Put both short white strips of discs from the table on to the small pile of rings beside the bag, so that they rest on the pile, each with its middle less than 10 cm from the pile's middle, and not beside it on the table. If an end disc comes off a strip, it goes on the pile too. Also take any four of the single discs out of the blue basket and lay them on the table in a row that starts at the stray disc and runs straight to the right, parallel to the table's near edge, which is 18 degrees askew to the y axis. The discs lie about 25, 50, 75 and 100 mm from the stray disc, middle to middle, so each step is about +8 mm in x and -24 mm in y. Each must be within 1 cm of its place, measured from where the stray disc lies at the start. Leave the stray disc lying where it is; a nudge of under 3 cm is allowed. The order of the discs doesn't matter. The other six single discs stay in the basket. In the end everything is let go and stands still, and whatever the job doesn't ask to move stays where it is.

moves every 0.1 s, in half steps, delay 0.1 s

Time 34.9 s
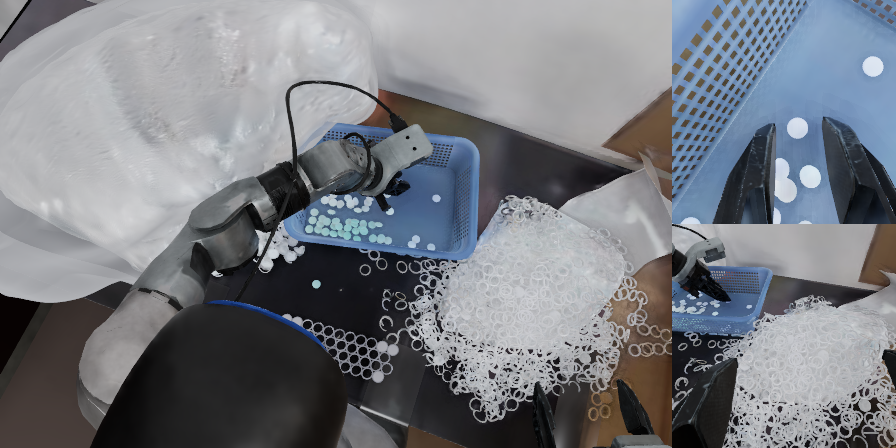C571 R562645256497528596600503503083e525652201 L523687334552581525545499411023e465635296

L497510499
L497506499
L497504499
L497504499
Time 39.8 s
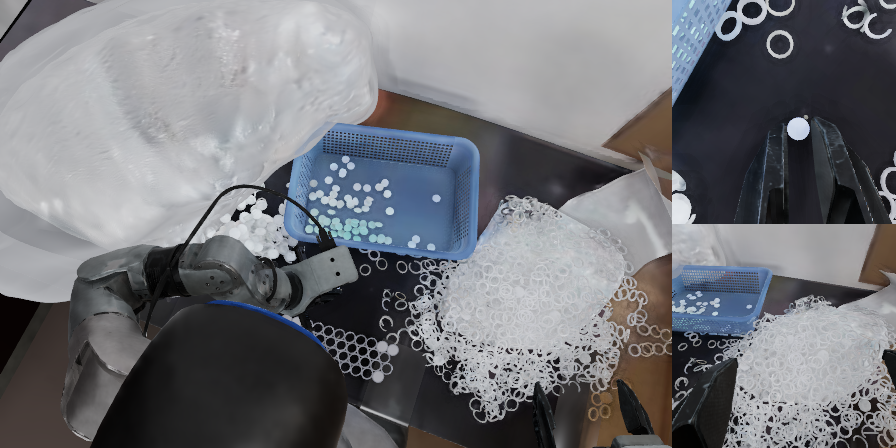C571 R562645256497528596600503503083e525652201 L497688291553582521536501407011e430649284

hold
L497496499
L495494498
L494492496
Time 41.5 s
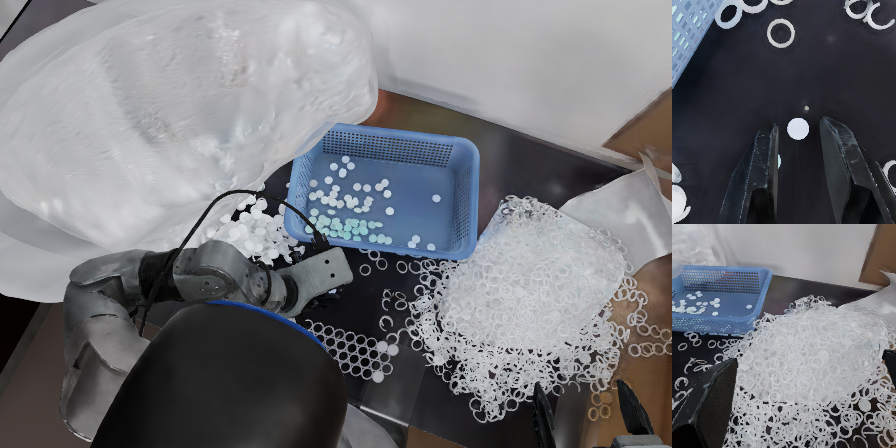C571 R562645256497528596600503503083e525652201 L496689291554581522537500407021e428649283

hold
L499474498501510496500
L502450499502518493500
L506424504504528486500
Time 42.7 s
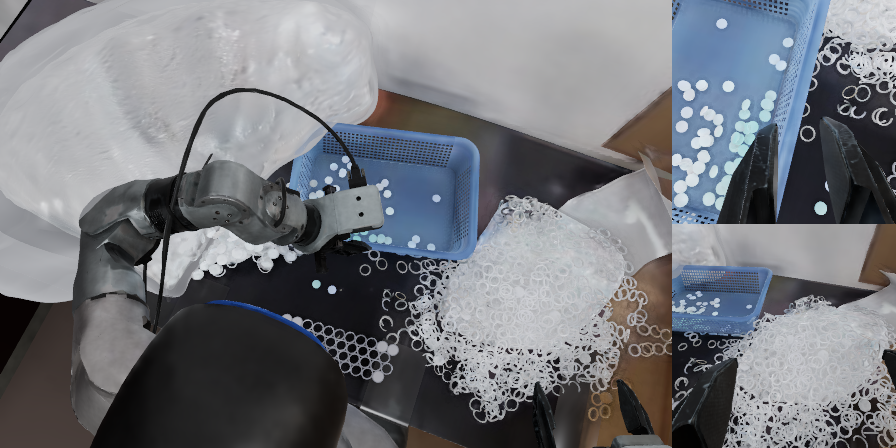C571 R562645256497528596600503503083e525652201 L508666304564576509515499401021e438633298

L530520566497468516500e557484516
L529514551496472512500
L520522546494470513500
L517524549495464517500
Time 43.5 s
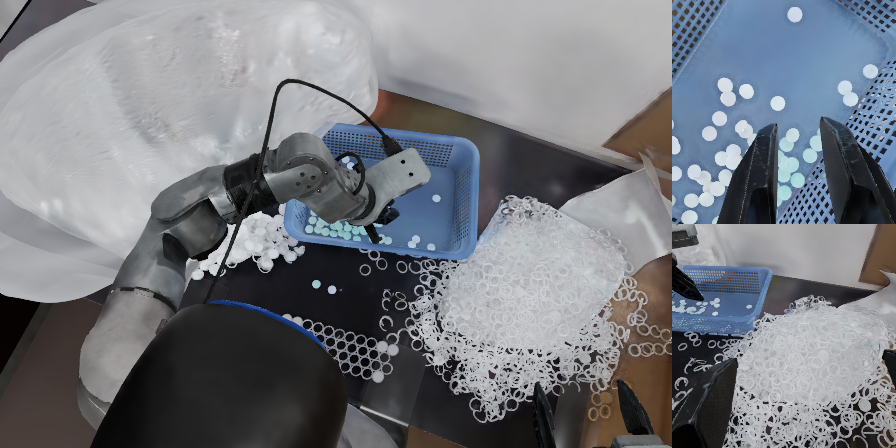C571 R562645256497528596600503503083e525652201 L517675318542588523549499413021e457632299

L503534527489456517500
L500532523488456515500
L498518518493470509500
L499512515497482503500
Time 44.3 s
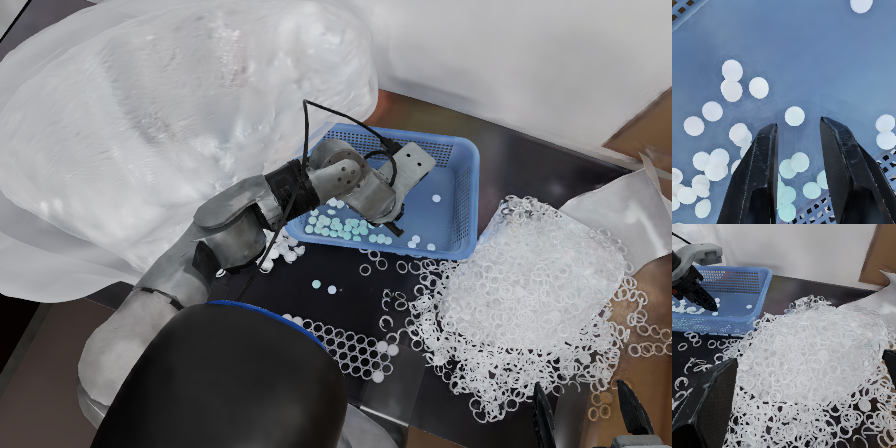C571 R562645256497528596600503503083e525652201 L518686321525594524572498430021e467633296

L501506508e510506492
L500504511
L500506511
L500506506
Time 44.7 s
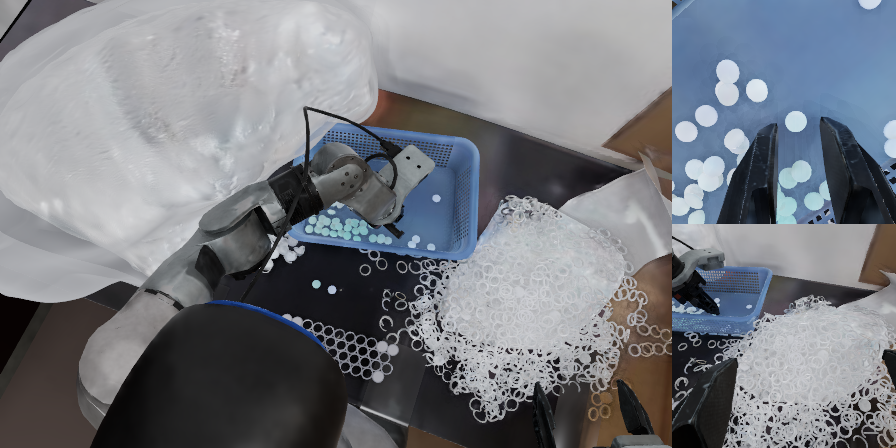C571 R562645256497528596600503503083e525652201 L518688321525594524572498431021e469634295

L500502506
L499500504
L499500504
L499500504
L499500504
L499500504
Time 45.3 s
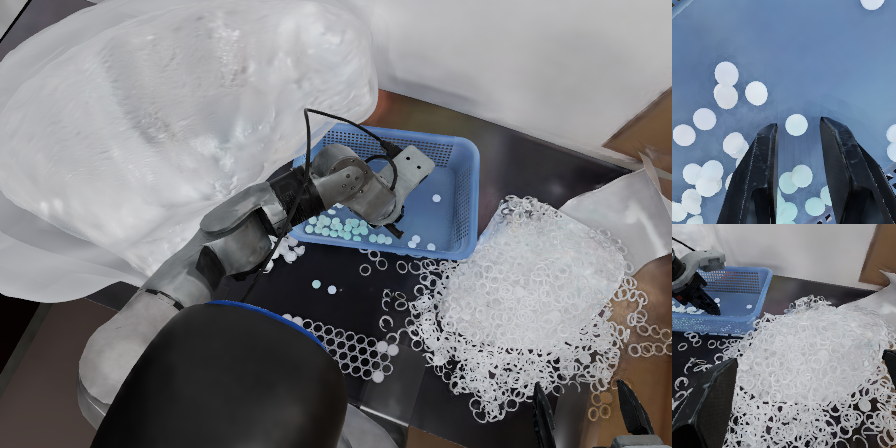C571 R562645256497528596600503503083e525652201 L518688321525594524572499431021e469634295

hold
hold
hold
hold
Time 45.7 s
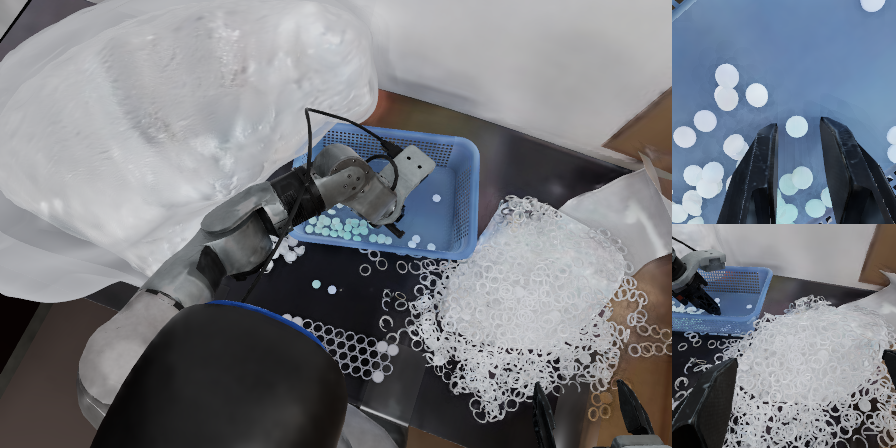C571 R562645256497528596600503503083e525652201 L518688322525594524572499431021e469634295

L498500501501498502479
L498500501501498502479
L501500497500500500490
L501500497499500498490
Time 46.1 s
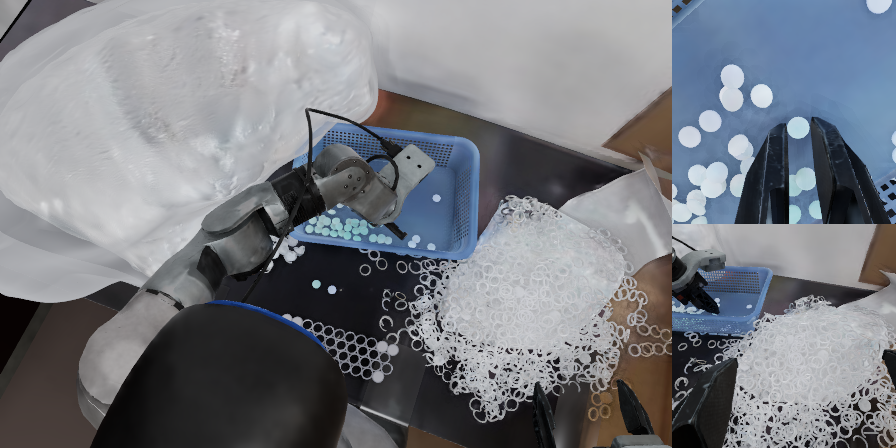C571 R562645256497528596600503503083e525652201 L518688322524594526573500431010e469634295

L499500498499500498490
L499476498501506497490
L499454498503512497490
L504446492505526490490
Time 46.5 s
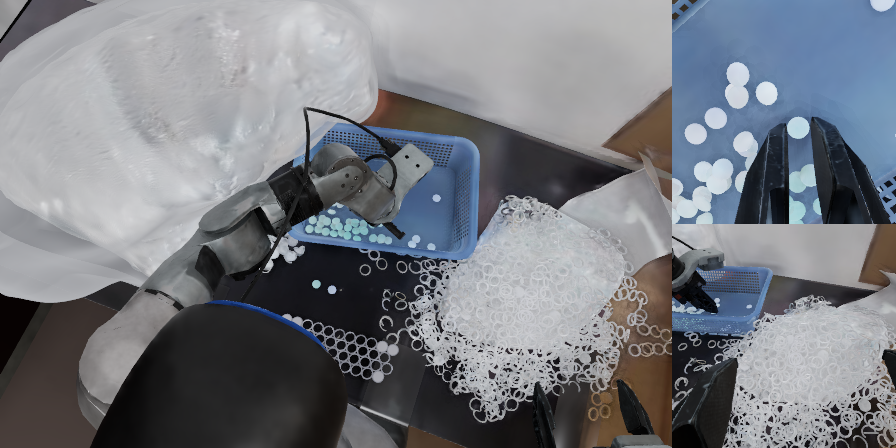C571 R562645256497528596600503503083e525652201 L517687322524594526572501430010e468634295

L508450487509536484490
L506454481510542481490
L503460473511544483490
L499462468513544483490
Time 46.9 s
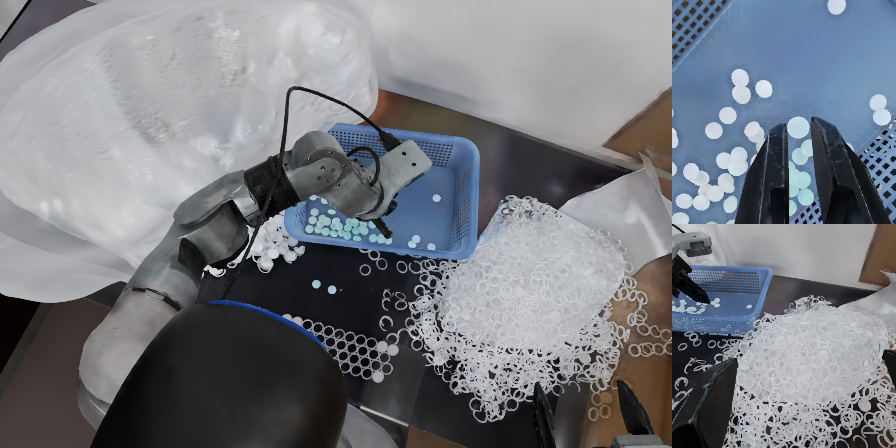C571 R562645256497528596600503503083e525652201 L516680321536590524557499418010e461634298

L497464463510544481490
L494462460510546480490
L493462456508546480490
L490460448507544478490
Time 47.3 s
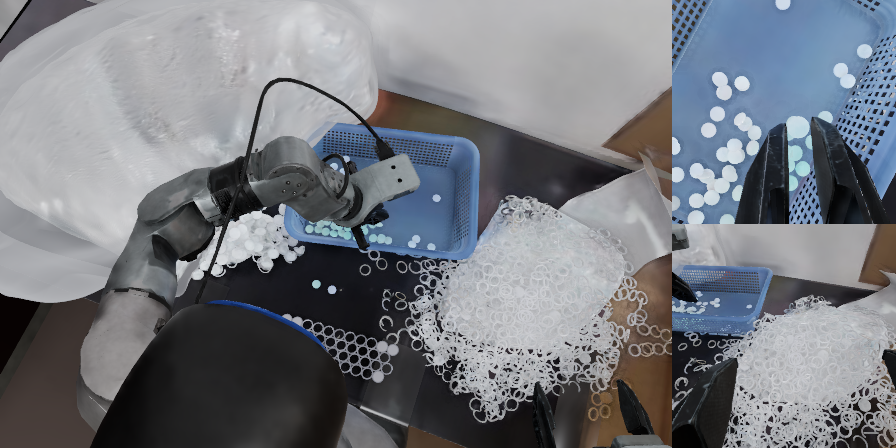C571 R562645256497528596600503503083e525652201 L513675315550585517534499406010e451633300

L488458441505544479490
L483460434504538482490e441484495
L479464429505532483490
L480470426501528485490
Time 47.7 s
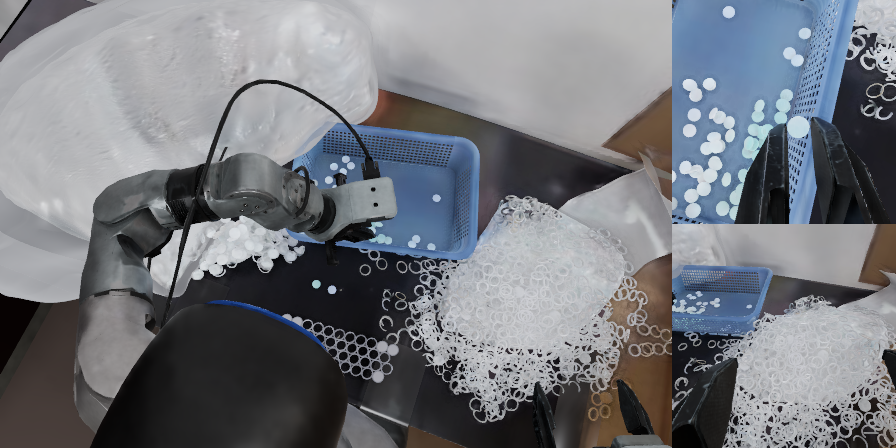C571 R562645256497528596600503503083e525652201 L509669306560580507511500401010e440631299

L480496426499516490490
L482516436501504496490
L479530442500498500490
L487540462499488504490
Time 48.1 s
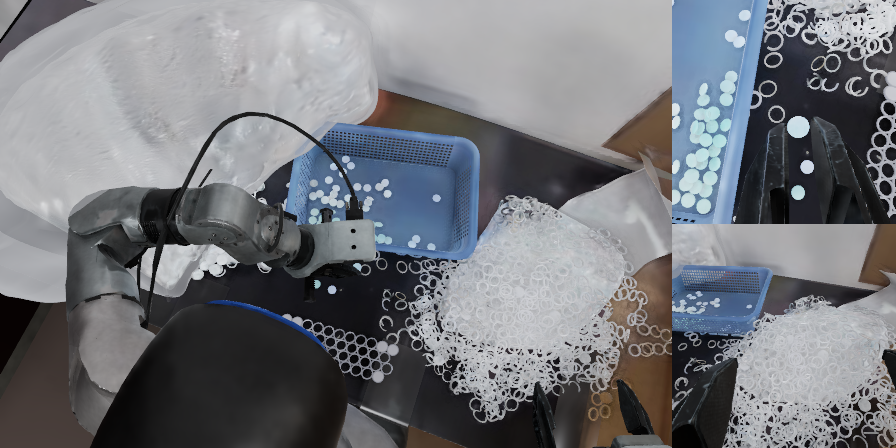C571 R562645256497528596600503503083e525652201 L504671293562578501503499400010e434634296

L492546477499482509490
L496546489500480511490
L497538497499482509490
L497532499498486507490
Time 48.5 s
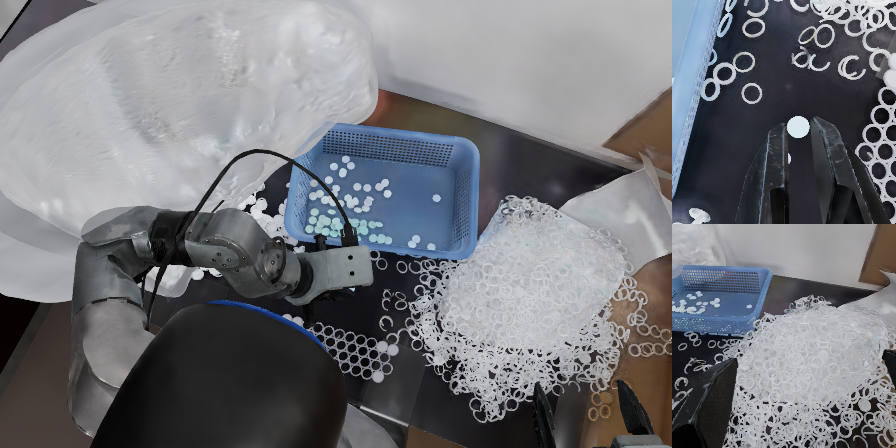C571 R562645256497528596600503503083e525652201 L502679288557582507512500401010e435640294

L500526500499490504490
L500522500499492503490
L501518502500492500490e499504498
L501516504500492500490
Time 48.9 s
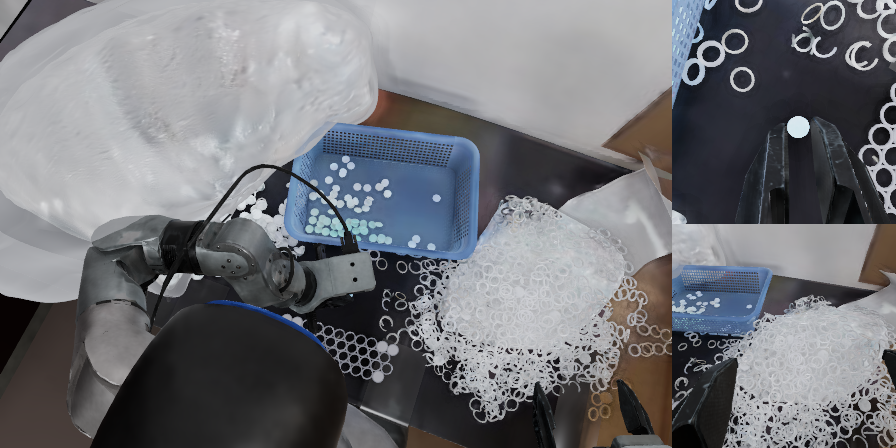C571 R562645256497528596600503503083e525652201 L502684288554584509517499401010e436642293

L503510501
L504508505
L503510503
L503510501
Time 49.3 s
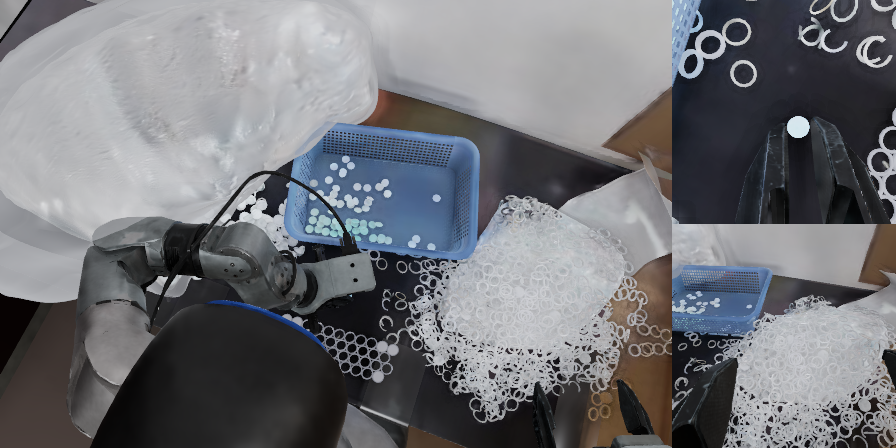C571 R562645256497528596600503503083e525652201 L502687288553584510519500402010e436643292

L503504501
hold
hold
hold
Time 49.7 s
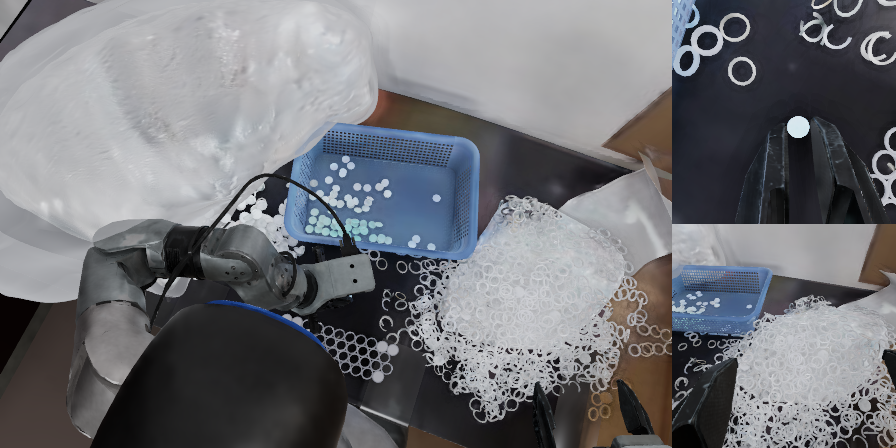C571 R562645256497528596600503503083e525652201 L502688288553584510520500402010e436643292

hold
hold
L502496499
L500492500
L499494498
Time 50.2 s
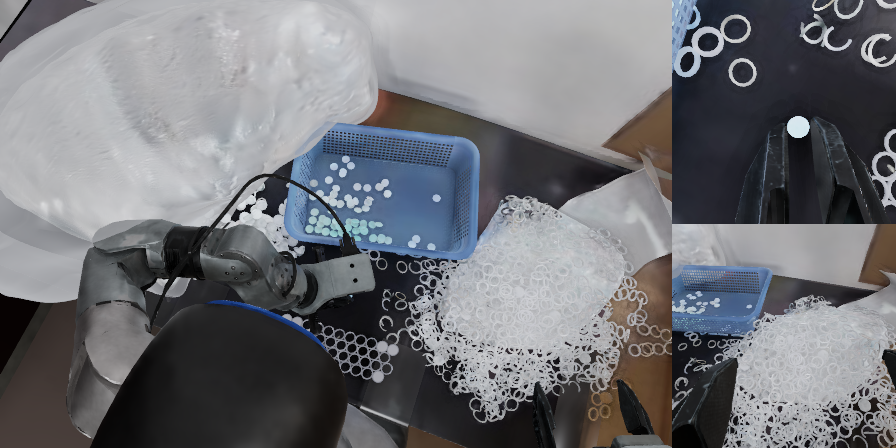C571 R562645256497528596600503503083e525652201 L502688288553584511520500402010e435643292

L499496496
L499504496
L499510496
L499510498
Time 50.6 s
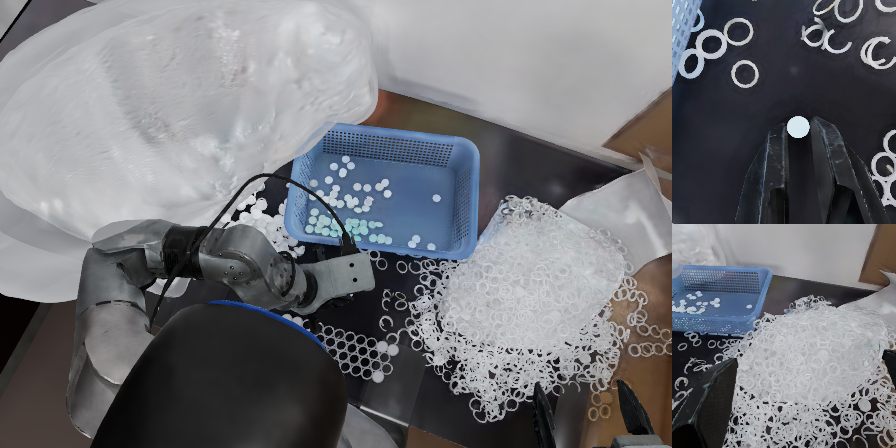C571 R562645256497528596600503503083e525652201 L502687288554584511520500402010e435643292

L500508500
L499504498
hold
hold
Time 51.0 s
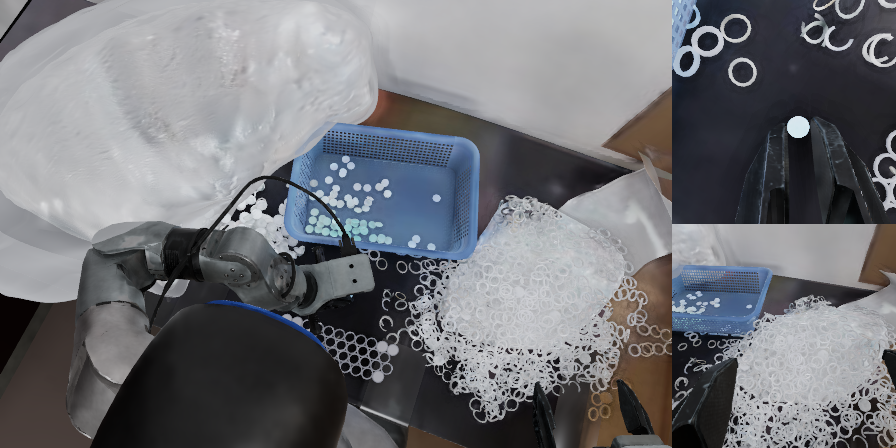C571 R562645256497528596600503503083e525652201 L502688288554584511520500402010e435644291

hold
L499502498501500502514
L499502498501500502511
L500502500498500501508
L498502501
hold
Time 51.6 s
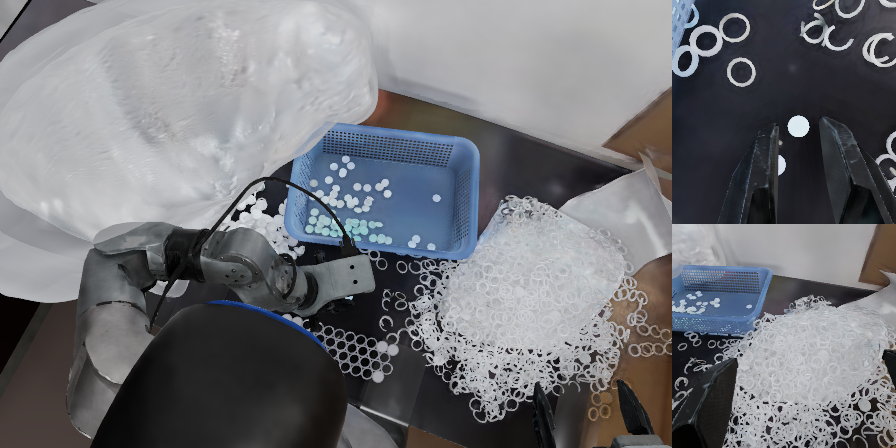C571 R562645256497528596600503503083e525652201 L502689288553584511520500402020e435644291

hold
L501464504503500497500
L501430504504502492500
L514400510501504485500
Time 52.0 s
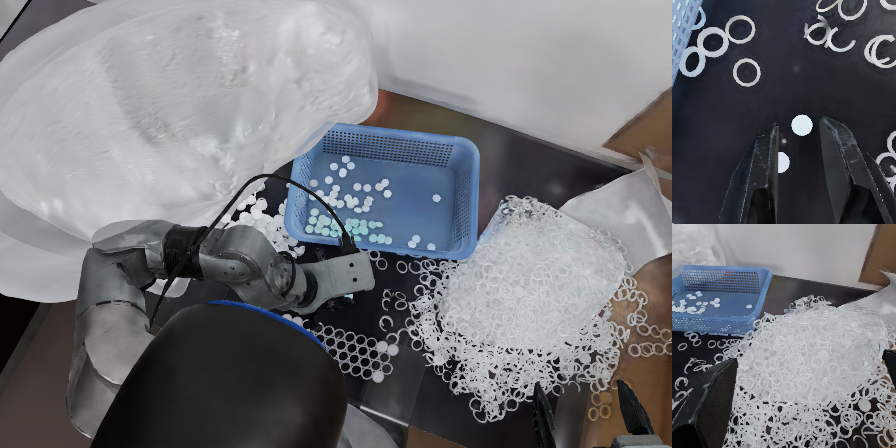C571 R562645256497528596600503503083e525652201 L502686289554583512521501402020e435642292

L526390519500504481500
L540414535500502483500
L545440544498498488500
L548462551499494490500
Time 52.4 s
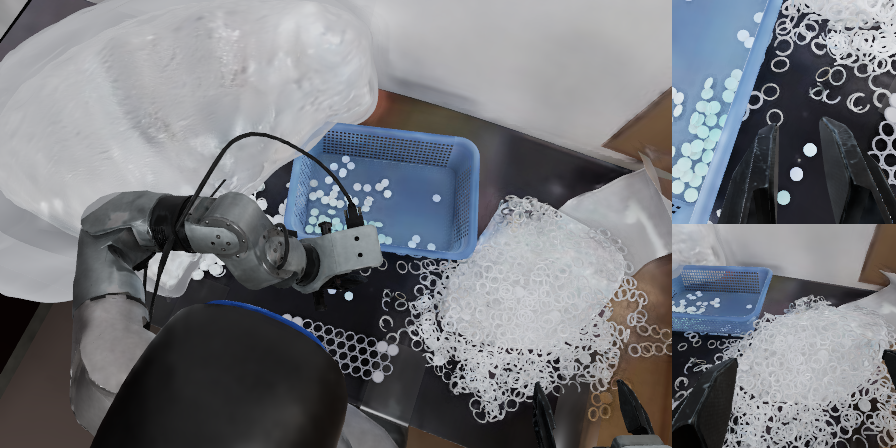C571 R562645256497528596600503503083e525652201 L507669294562577513518501402020e437635297

L549478561499492492500
L553492566501490491500e536488511
L554498574504486492500
L553506572504484492500
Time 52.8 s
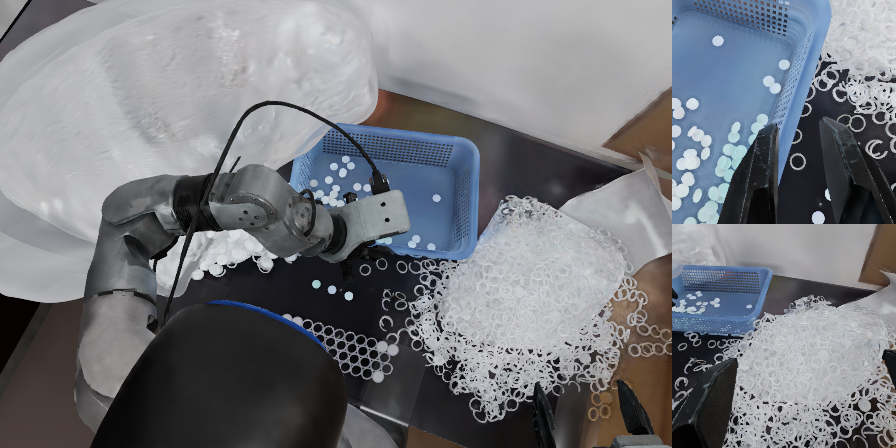C571 R562645256497528596600503503083e525652201 L516666303565575513522499402020e444632299

L555512572504482492500
L554514574504482494500
L551520573504480494500
L547526573505478496500
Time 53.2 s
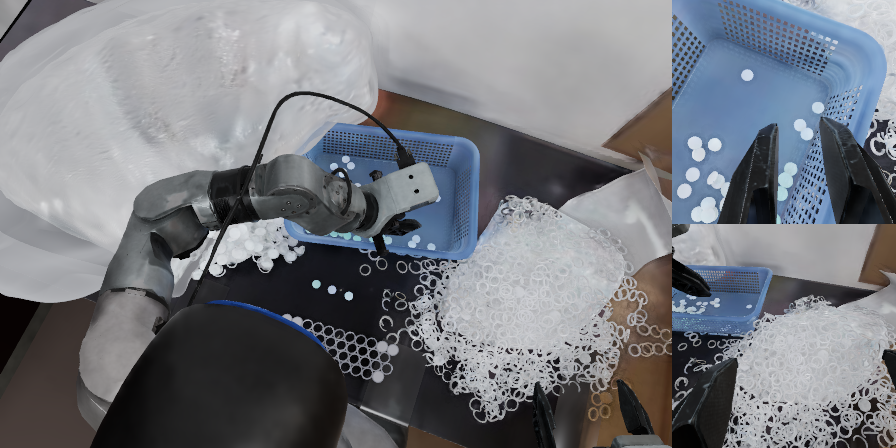C571 R562645256497528596600503503083e525652201 L526669313566573519530498405020e452633300

L546530571505476496500
L539536563506476498500
L527540554504476499500
L520536544504478499500
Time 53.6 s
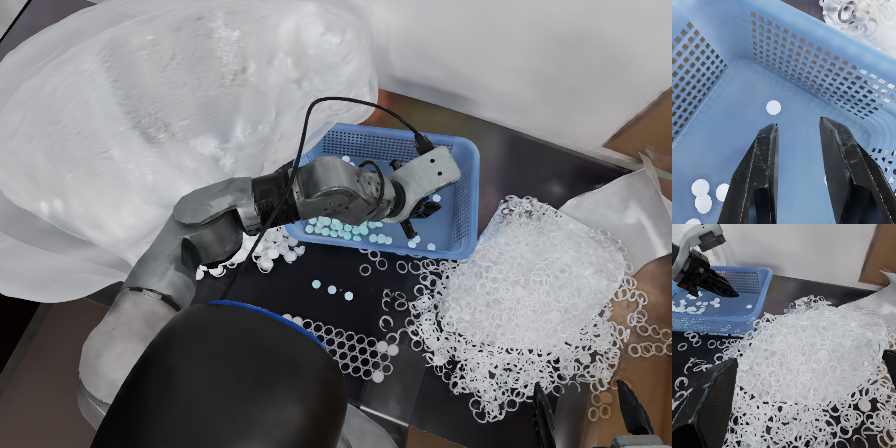C571 R562645256497528596600503503083e525652201 L534677322563572528542498409020e462634298

L515532535504482499500
L509520525504488501500
L504516518504492501500
L502514512
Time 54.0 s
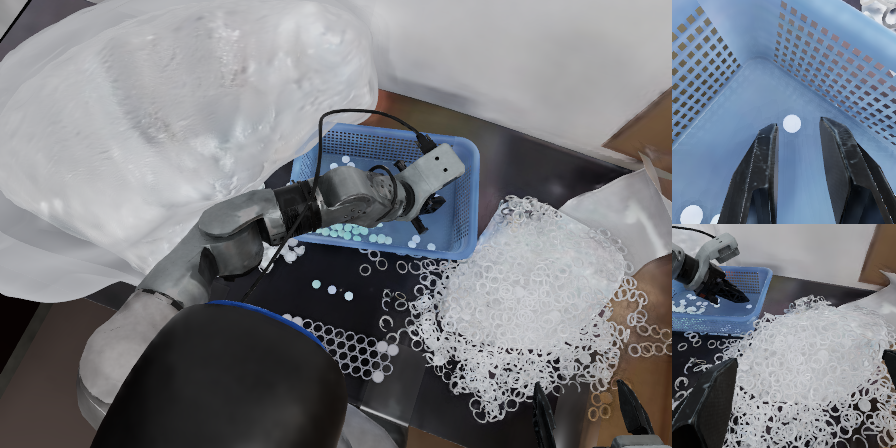C571 R562645256497528596600503503083e525652201 L536683326560572534551498414020e467636295

L503514509
L505512507504498499500
L504510505
L504510505
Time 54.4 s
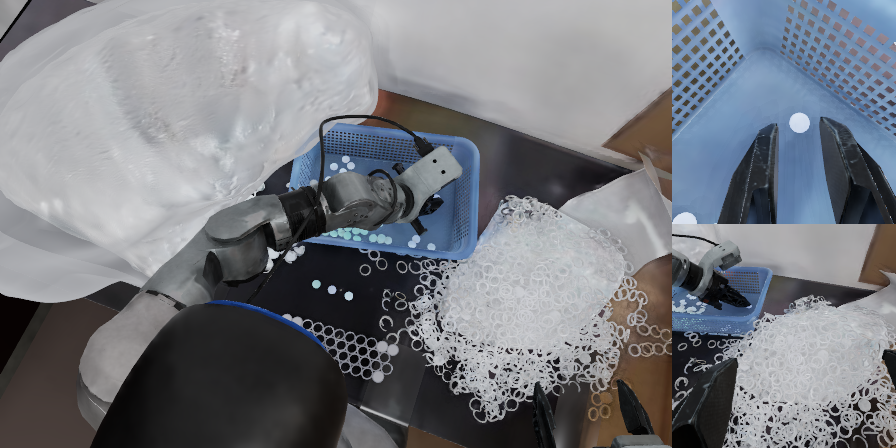C571 R562645256497528596600503503083e525652201 L536686327559572536553498415020e469637294

L504510505
L504506505
L503500503
hold
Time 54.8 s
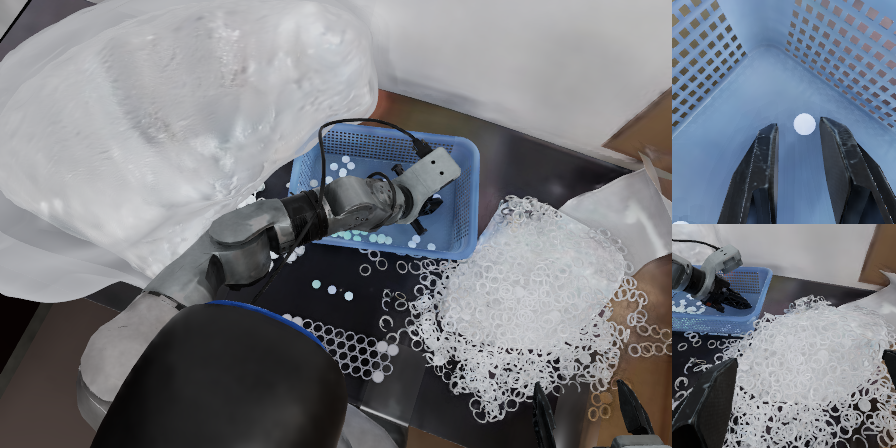C571 R562645256497528596600503503083e525652201 L537688328560571537554498416020e470638293

hold
hold
hold
L502502499
L502504499
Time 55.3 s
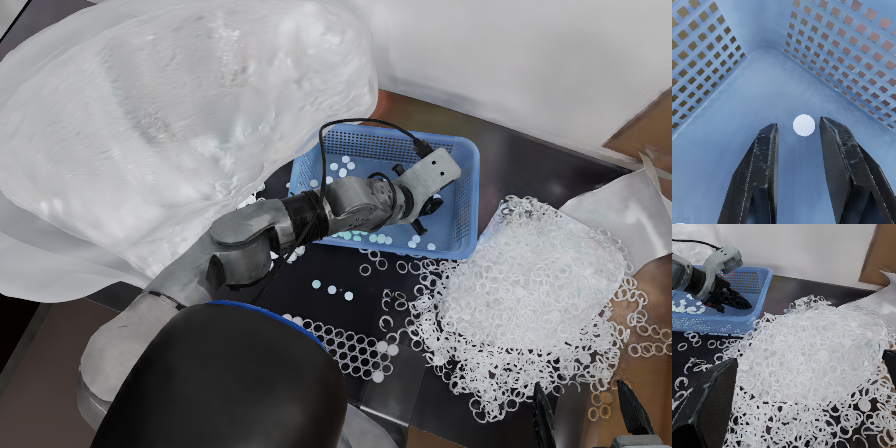C571 R562645256497528596600503503083e525652201 L537688328560571537553499415020e470638293

L499504503
L498504501
L497504499
L497504499
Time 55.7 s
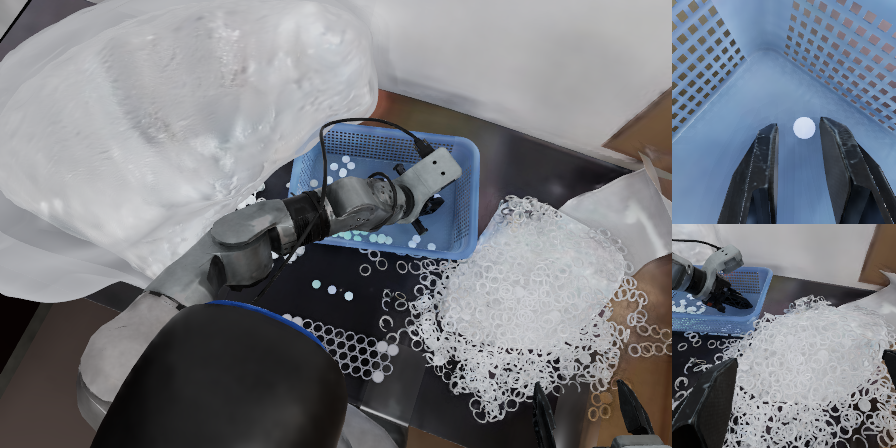C571 R562645256497528596600503503083e525652201 L537688328560571537553499415020e470638293

L499504496499500503479
L499504498499500503479
L497504499498500501490
L497502499500500500490
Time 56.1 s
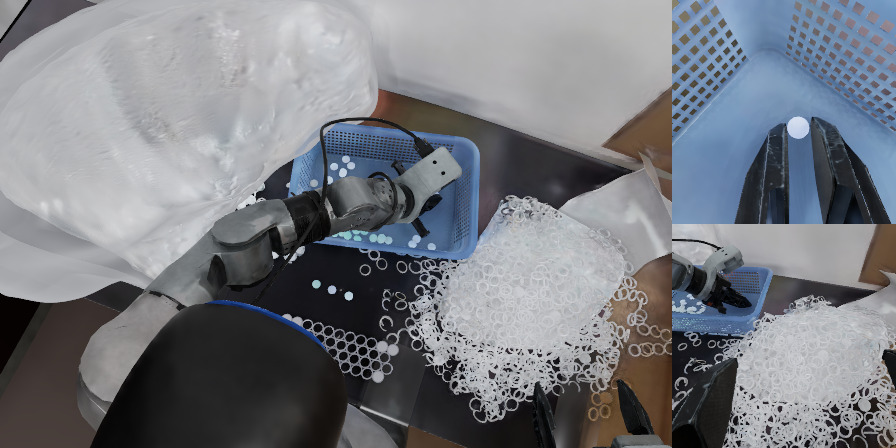C571 R562645256497528596600503503083e525652201 L537688328560571537553500415010e470638293

L501502496500500500490
L497470492500508500490
L495438491500514500490
L489406470499526496490
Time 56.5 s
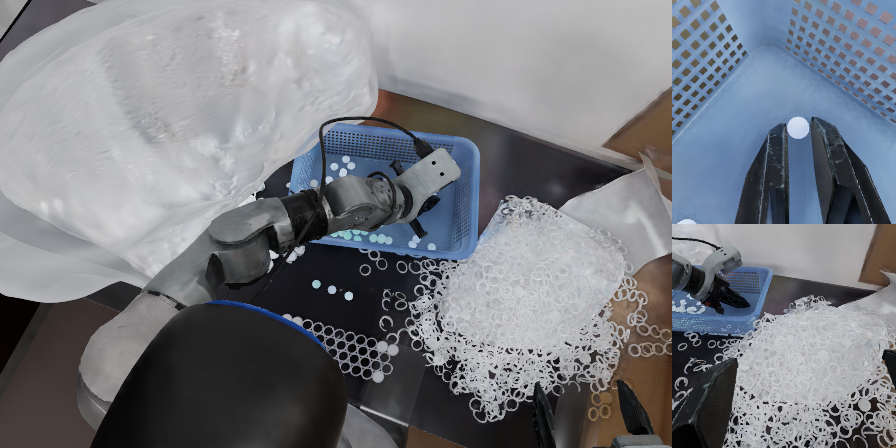C571 R562645256497528596600503503083e525652201 L535687328559573536551501414010e468637294

L489384457500534494490
L481402439498532494490
L477424430499528496490
L478440431498522494490
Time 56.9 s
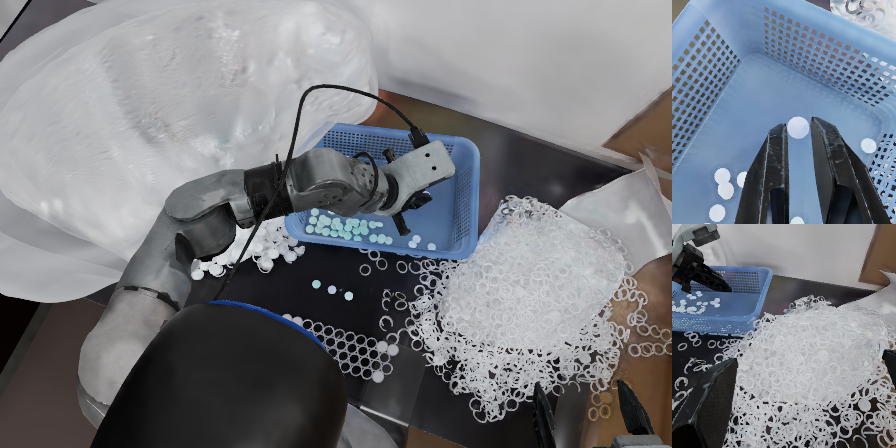C571 R562645256497528596600503503083e525652201 L530673321563574525536501407010e458632299

L472454433499518496490
L468464433499516496490
L467468435499514496490
L467474435499510498490
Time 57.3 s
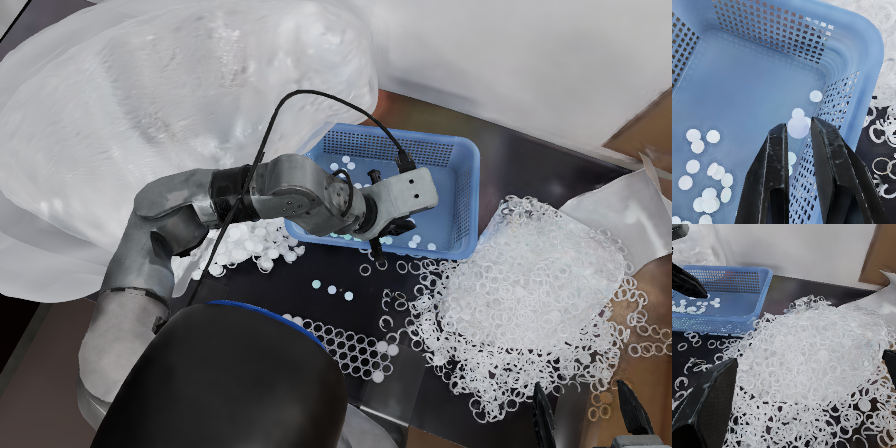C571 R562645256497528596600503503083e525652201 L522669309563576516525500403010e451632300

L465484436500508500490
L465490438498506501490
L467504442499504503490
L468518446499502503490
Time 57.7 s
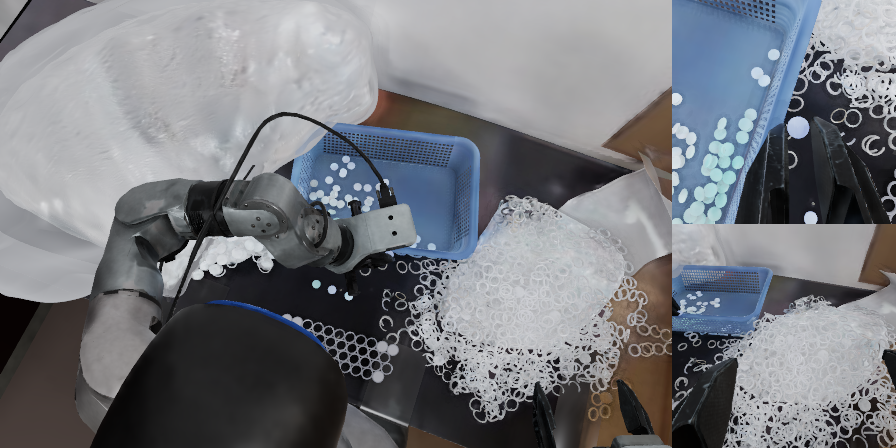C571 R562645256497528596600503503083e525652201 L515669297561579512519500402010e445634299

L469526449499500504490
L478534463498498505490
L488538477498496505490
L494538489499494504490
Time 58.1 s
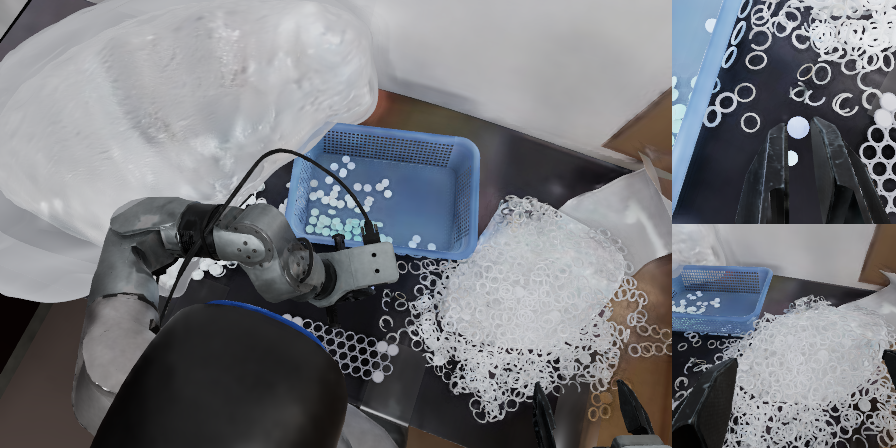C571 R562645256497528596600503503083e525652201 L509676288556582509517499401010e442639296

L497530497503494501490
L501518502502494499490
L504514505501494497490
L506512506501494497490
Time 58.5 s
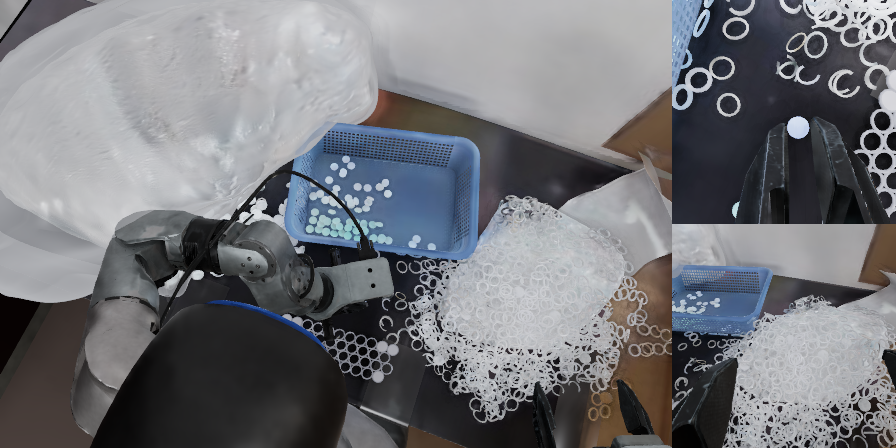C571 R562645256497528596600503503083e525652201 L507683285553584509518500402010e442642294

L506512506
L506510506
L505508507
L506508506
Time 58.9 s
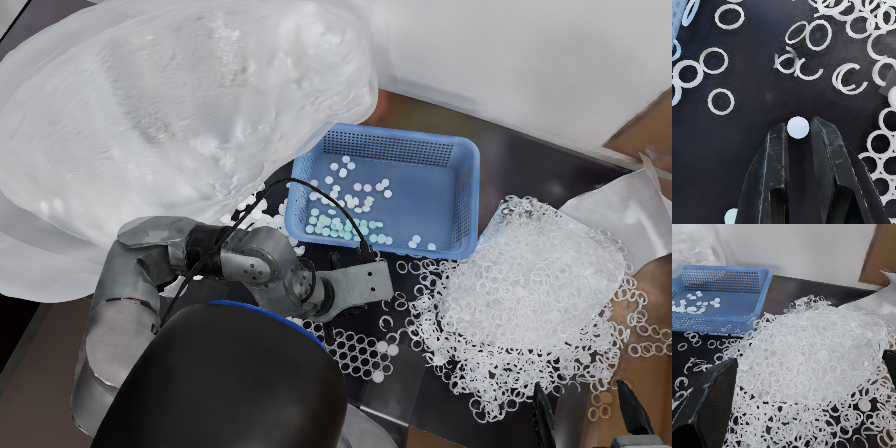C571 R562645256497528596600503503083e525652201 L507686285552585510519500402010e442644293

L506508506
L507504508
L509498507
L507494508
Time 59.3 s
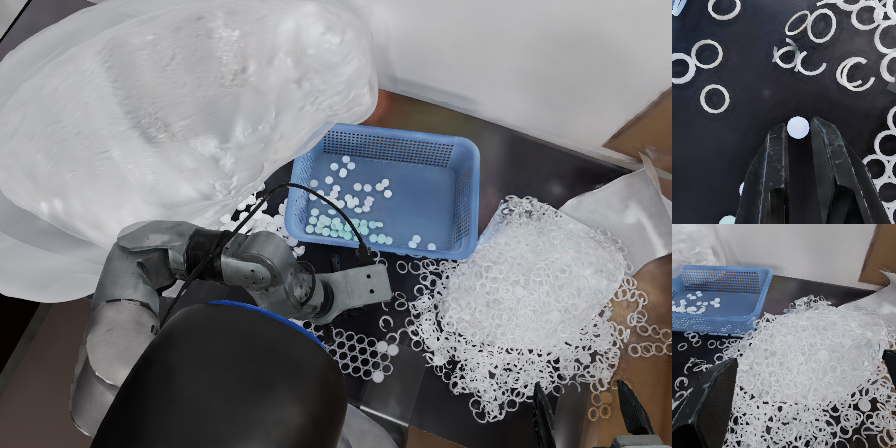C571 R562645256497528596600503503083e525652201 L506688285552585510519500402010e441645292

L506492506
L506492506
L506492506
L506492504
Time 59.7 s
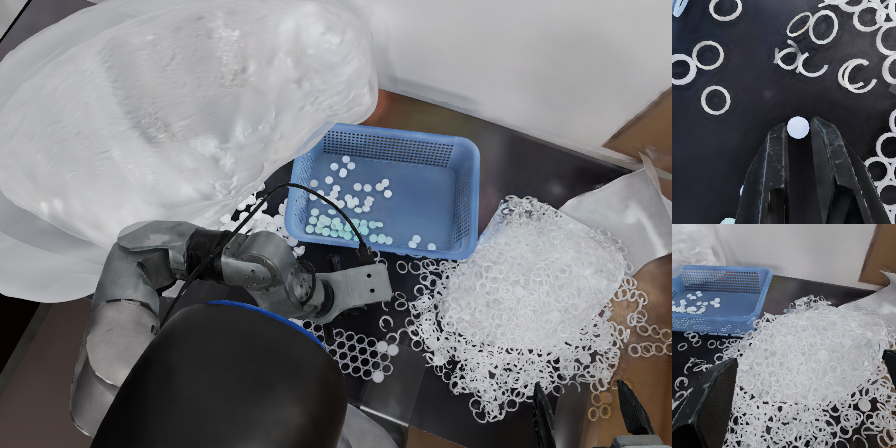C571 R562645256497528596600503503083e525652201 L507688285552585510519500402010e441645292

L506494504
L503496501
hold
hold
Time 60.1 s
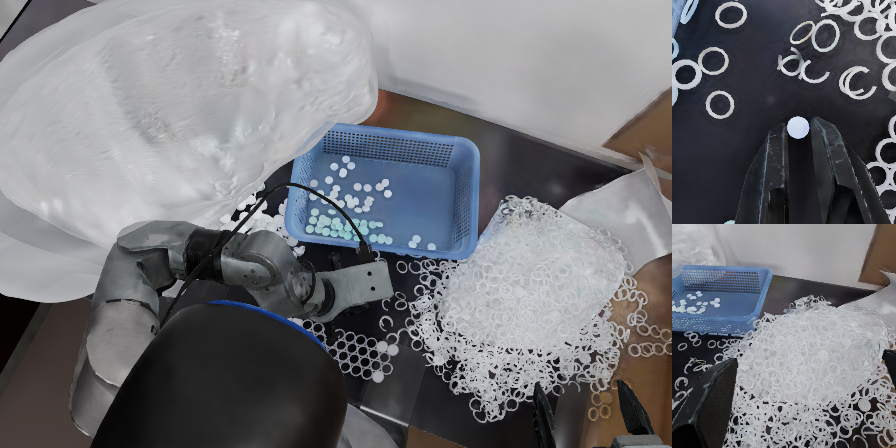C571 R562645256497528596600503503083e525652201 L507688286553584511520500402010e441645292

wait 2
L500498500
L498494501
L497494499
L499496496
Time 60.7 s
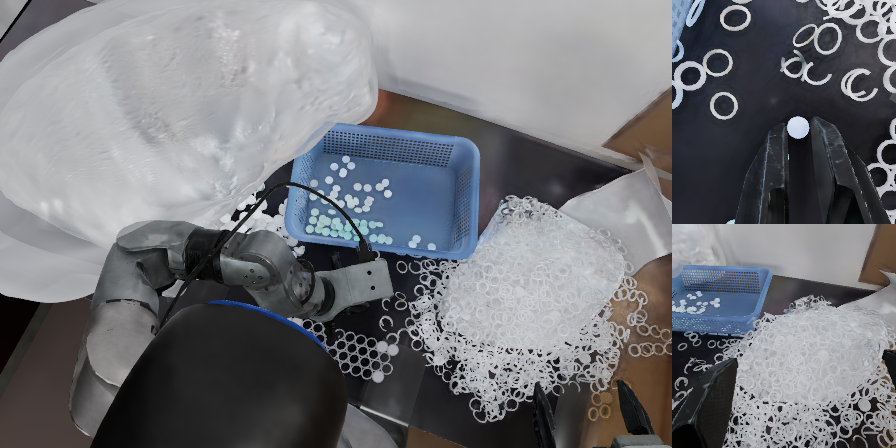C571 R562645256497528596600503503083e525652201 L507687286554584512521500402010e441645292

L499506498
L499512498
L499512498
L498508501
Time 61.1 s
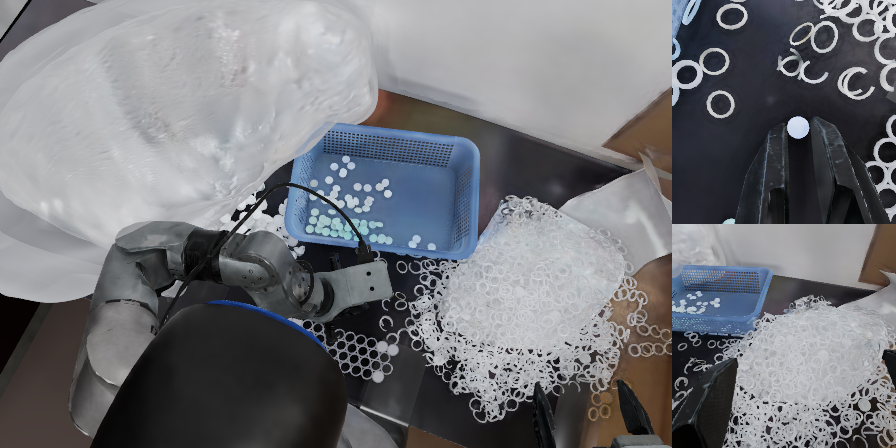C571 R562645256497528596600503503083e525652201 L507688286554584511521500402010e441645292

L500504500
hold
L498504501
hold
hold
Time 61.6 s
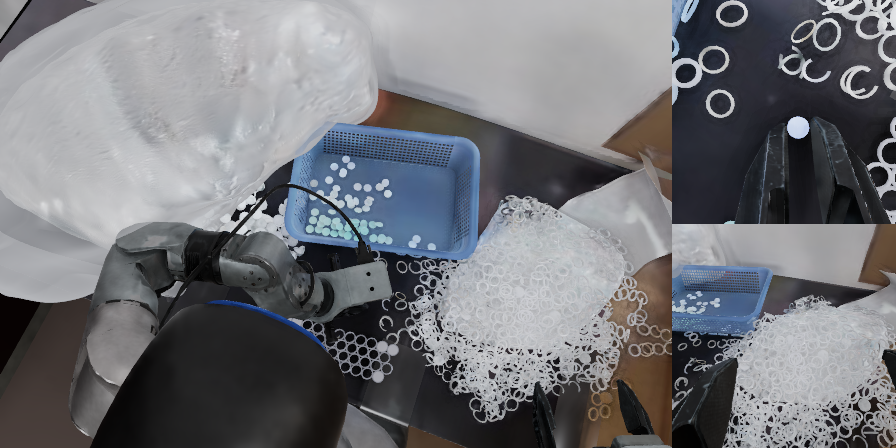C571 R562645256497528596600503503083e525652201 L507688286554584511521500402010e441645292

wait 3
L500500500499500503514
L500500500498500501509
L500500500500500500506
hold
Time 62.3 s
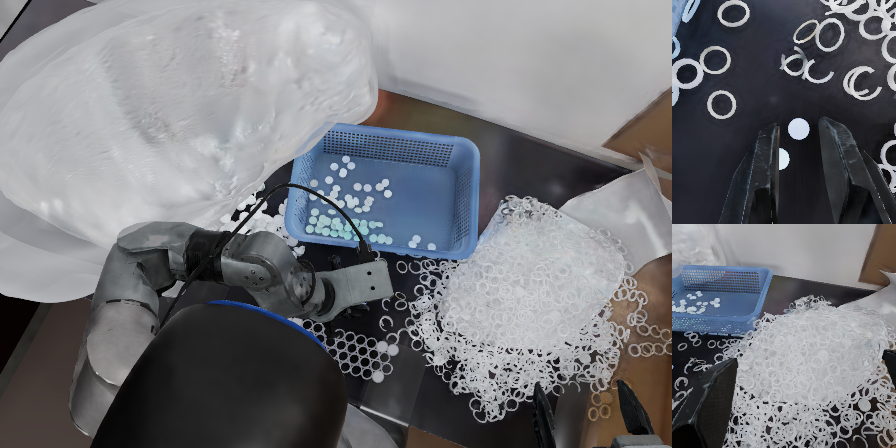C571 R562645256497528596600503503083e525652201 L507688286553584511521500402019e441645292

hold
hold
L500466500499508498500
L501434502501516496500
L500404517500522494500
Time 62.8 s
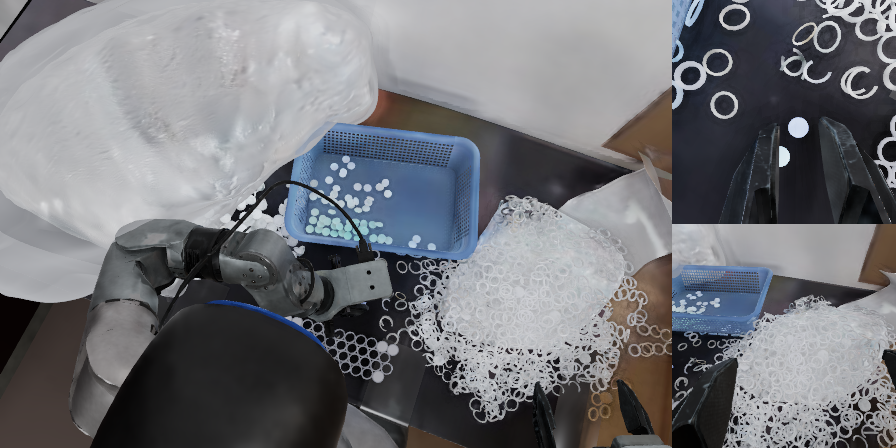C571 R562645256497528596600503503083e525652201 L507685287554583510518501402019e441643293

L499394528498524494500
L497416546497518499500
L497442556494510502500
L496462567
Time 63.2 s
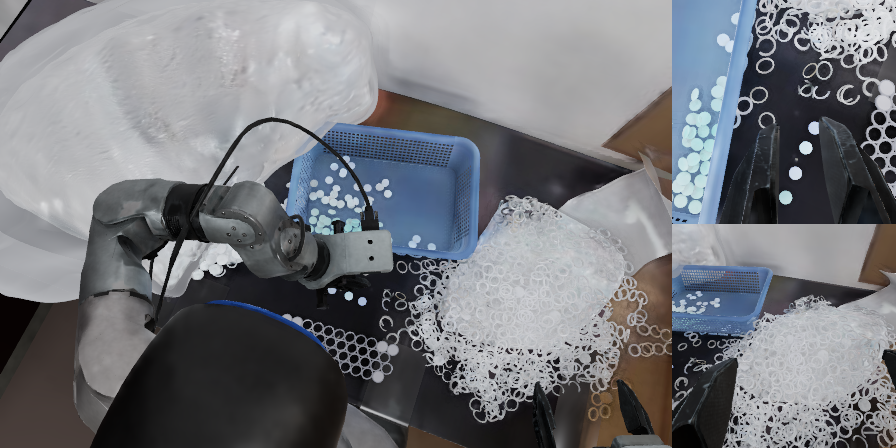C571 R562645256497528596600503503083e525652201 L507669292557582503504500400019e441631299

L496478584500494506500
L496494591501488508500e505462509
L495504595501486510500
L496516591500480513500
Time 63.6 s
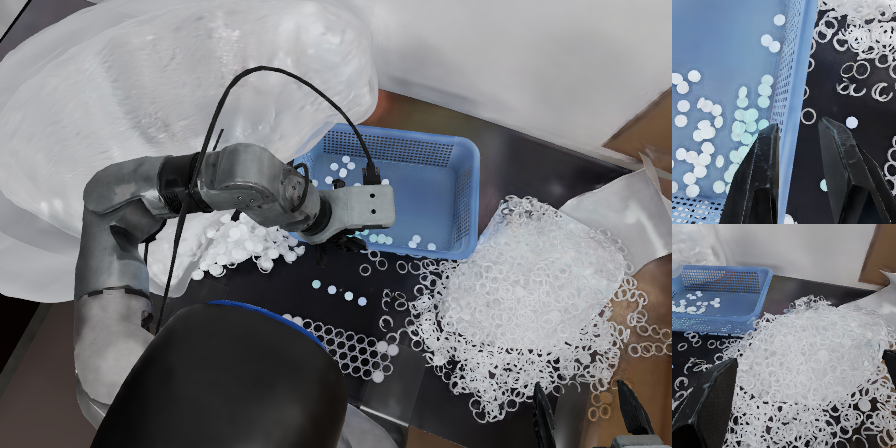C571 R562645256497528596600503503083e525652201 L506666304553585502505499400019e442625301

L497522592501474515500
L496520584501474515500
L493524583499470515500
L492528579500468517500
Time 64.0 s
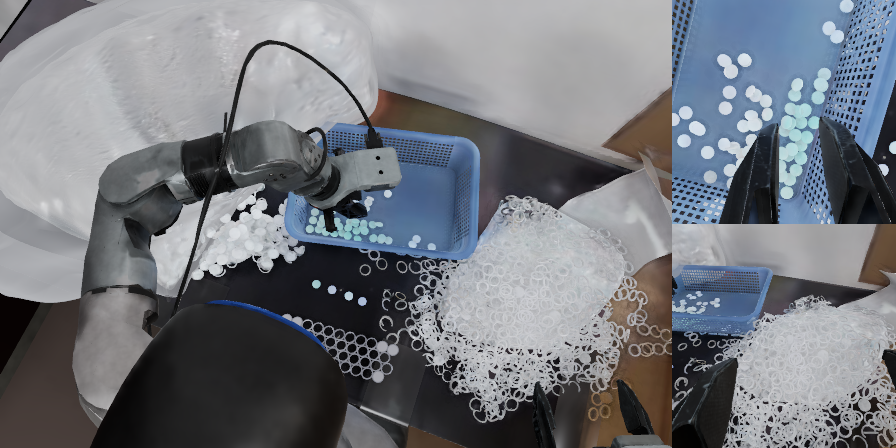C571 R562645256497528596600503503083e525652201 L506671317545589506517498402019e447622302

L492520562500474513500
L491520552500474513500
L493522545500474513500
L494522542500474513500
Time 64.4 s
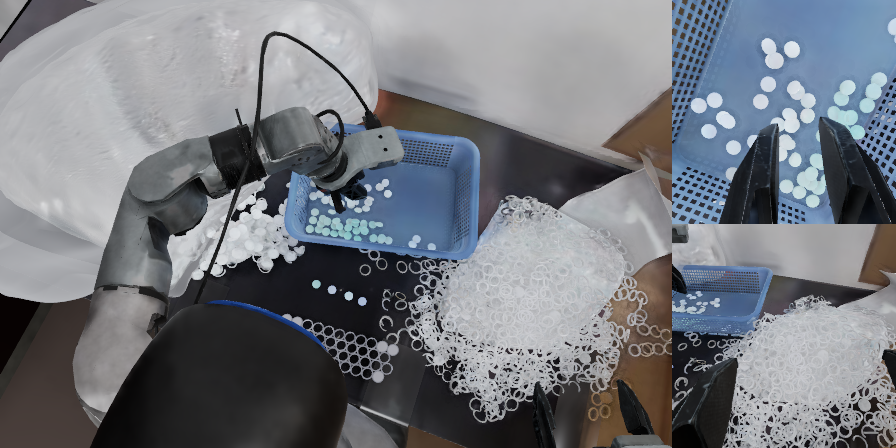C571 R562645256497528596600503503083e525652201 L506676325535593509532497405019e454622302

L490512537503480508500
L489510529502486506500
L495508523503490503500
L497510520504492505500
